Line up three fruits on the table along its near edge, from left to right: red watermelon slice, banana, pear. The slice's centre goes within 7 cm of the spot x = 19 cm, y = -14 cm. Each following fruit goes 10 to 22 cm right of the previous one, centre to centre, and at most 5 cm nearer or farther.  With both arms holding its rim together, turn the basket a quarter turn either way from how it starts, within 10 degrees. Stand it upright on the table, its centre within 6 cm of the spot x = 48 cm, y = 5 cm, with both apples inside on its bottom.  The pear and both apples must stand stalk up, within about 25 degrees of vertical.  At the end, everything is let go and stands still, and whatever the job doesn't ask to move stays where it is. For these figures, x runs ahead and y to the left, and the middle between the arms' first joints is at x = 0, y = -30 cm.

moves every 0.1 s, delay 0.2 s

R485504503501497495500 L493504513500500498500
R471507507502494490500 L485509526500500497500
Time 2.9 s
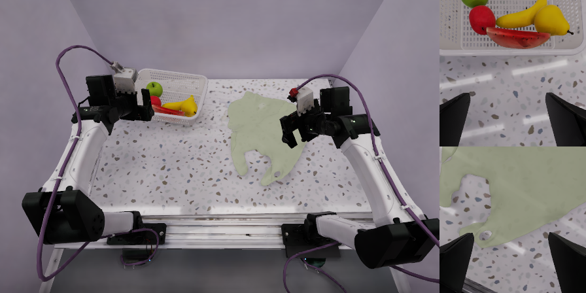C560 R564657357469575559585493552088 L432655382516560578598497482087

R453512511504491483500 L477514545500500495500
R446514518507490480500 L469510560503500493500
R445511524512492478500 L467498570509501492484
R445506529516494478500 L468490574512502492484
R443500532519495479492 L469487574513502492474
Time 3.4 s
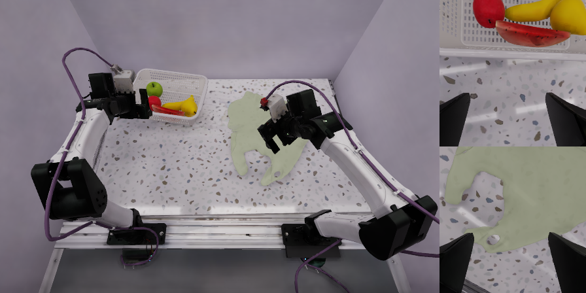C560 R548664357473580553573482566088 L425667391516567572599491487086

R440495535521495480492 L470487574513502492485
R438494535523495482485 L469489572512501491477
R438494534524495482491 L468491570511501491486
R436495532525494482485 L466490569510500491490
R435494532525494482491 L465490567509500490500
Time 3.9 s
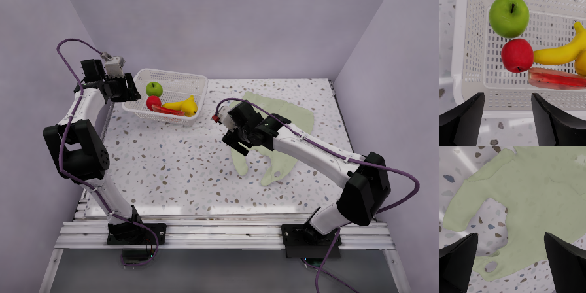C560 R524673363487579559553455572075 L412672416520562576598483488050

R433494532527494483485 L470495556505502490500
R432494531527494484491 L475503545501504489500
R431494530528494485491 L489512524497505490500
R430493529529494485500 L500518508495506490500
R429493528530494487500 L507513494495506492500
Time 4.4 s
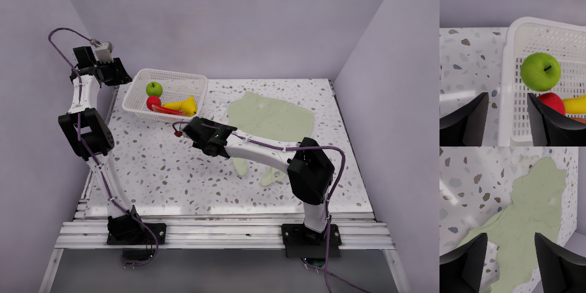C560 R498680371496567574530430565055 L399675442523554581597477488045

R429493527531494488500 L507499495498505494500
R433491524530495490500 L503487499502503496500
R437488522529496492500 L501483502504503497500
R450483518525498495500 L500486502504502498500
R461480514522499498500 L500487502504502498500
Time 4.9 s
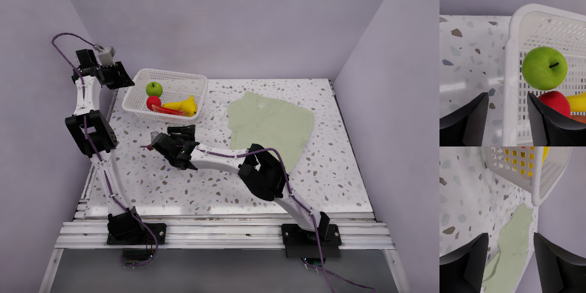C560 R471688379495545589508411545053 L400682442529559575595470487045

R478477509516501500500 L500487502504502498500
R488475506511502502500 L500487502504502498500
R494477503508503503500 L500487502504502498500
R495479501506502504500 L500488502504502498500
R496484500505502503500 L500487502504502498500
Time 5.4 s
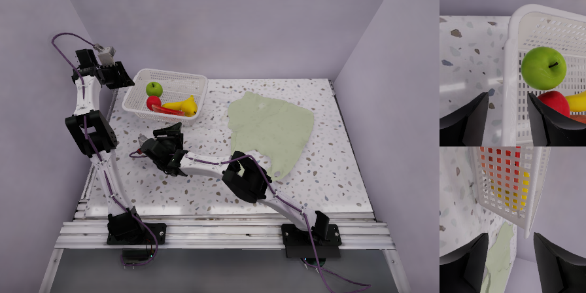C560 R459688383493530595500405530053 L400682442529559575595470487045

R497487500504502503500 L499488502503502498500
R498488500504502503500 L498488502503502498500
R497487500504502503500 L498488502503501499500
R497488500504502503500 L498491501503501499500
R498488500504502503500 L498495500
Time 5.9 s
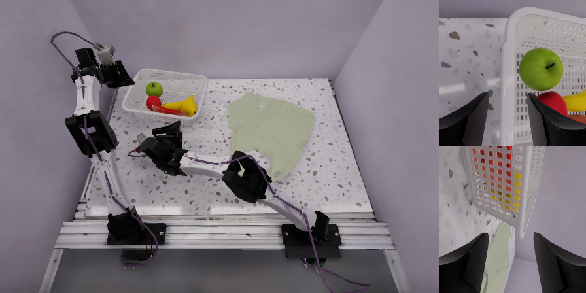C560 R459686384493528596501404528053 L401680442530558576594470486045

R498488500504502503500 L498495500
R498488499504502503500 L498495500
R498489499504502503500 L498495500
R498489499503502503500 L498495500
R498489499503503502500 L498495500
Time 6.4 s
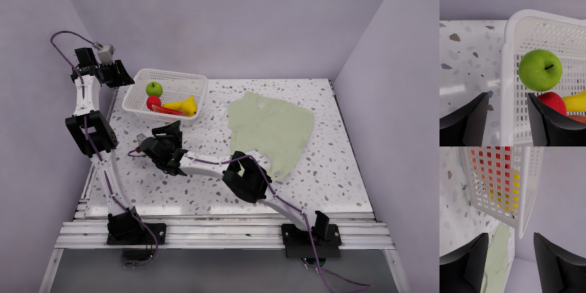C560 R459686384493528596501404528053 L401680442530558576594470485045

R499489499503502502500 L498495500
R499490499503502502500 L498494500
R499491499503502502500 L499493501
R499491499503502502500 L500493501
R499491499503502502500 L500492501
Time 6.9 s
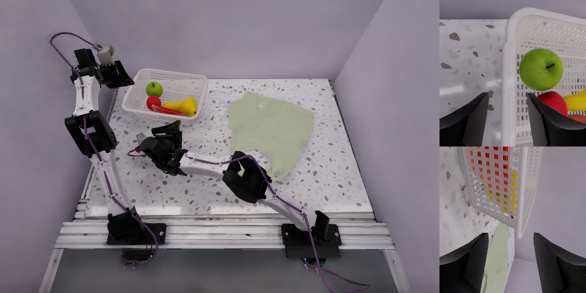C560 R458686384493527596501404527053 L400681442531557576594469485045

R499491499503502502500 L499492501
R499491499503502502500 L500493501
R499491499503502502500 L500493501
R498492499503502502500 L499493501
R497493499 L499493501
R497495500 L499493501
R498497500 L499493501
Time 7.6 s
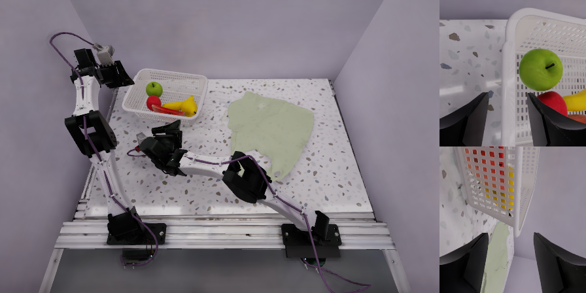C560 R459684384494525597502403526053 L400681442531557576594469485045

L499493501
L500493501
L499493501
L499493501
R498500500 L500493501
L499493501
L499493501
L499493501
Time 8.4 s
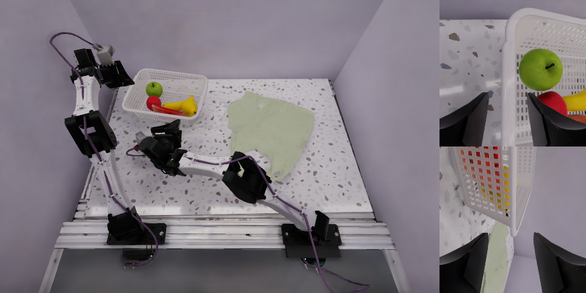C560 R459683384495524597503403524053 L400681442531557576594469485045

L500493501
L499493501
L499493501
L499493501
L499493501
